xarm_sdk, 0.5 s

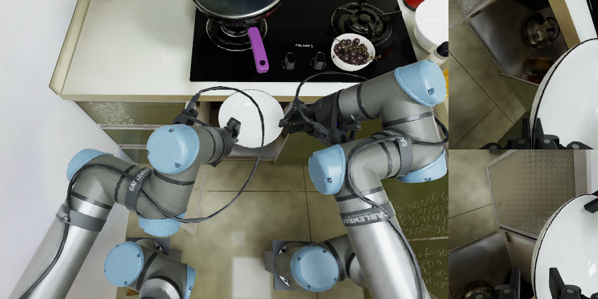R 347 -177 809, 16 54 -83, 23 80 56, 32. L 311 -33 785, 44 -32 -84, 69 -47 55, 6. Camera 32 -24 1409, 38 2 -93, 2 -100 -1
right.set_servo_cartesian([346.6, -177.3, 809.3, 146.0, 0.1, 164.0])
right.set_gripper_position(312)
left.set_servo_cartesian([311.4, -33.5, 785.3, 146.9, 0.7, 55.4])
left.set_gripper_position(55)

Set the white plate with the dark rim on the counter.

right.set_servo_cartesian([335.2, -273.5, 890.6, 145.8, 0.3, 163.8])
right.set_gripper_position(304)
left.set_servo_cartesian([311.6, -33.3, 785.5, 146.9, 0.7, 55.3])
left.set_gripper_position(3)
